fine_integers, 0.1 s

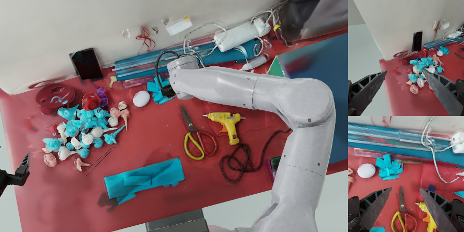R 464 -120 103, 18 -6 -98, 7 -99 7, 62. L 359 397 203, 75 -31 -58, -40 -92 -2, 83. Camera 111 -6 1274, 23 -5 -97, -23 -97 0
46421,-12026,10291,30631,1214,2705,6183,35940,39732,20345,25970,-5514,13395,8260

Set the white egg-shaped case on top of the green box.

46736,-6817,9637,30481,-2438,2979,6596,35940,39732,20345,25970,-5514,13395,8260
